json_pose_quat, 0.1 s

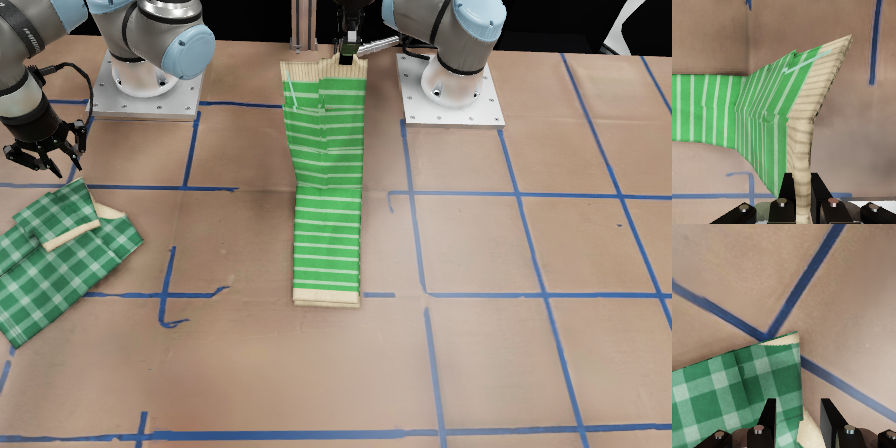R 328 -445 90, 0 0 -100, -52 85 0, 32. L 240 74 301, -2 0 -100, -100 0 2, 12. Camera 860 6 810, -50 7 -86, 3 100 7
{"right": {"position": [0.328, -0.445, 0.090], "rotation": [0.001, -0.270, 0.963, 0.002], "gripper": 0.032}, "left": {"position": [0.240, 0.074, 0.301], "rotation": [0.008, 0.709, -0.706, -0.010], "gripper": 0.012}}

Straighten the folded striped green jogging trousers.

{"left": {"position": [0.264, 0.074, 0.295], "rotation": [0.023, 0.708, -0.705, -0.026], "gripper": 0.000}}
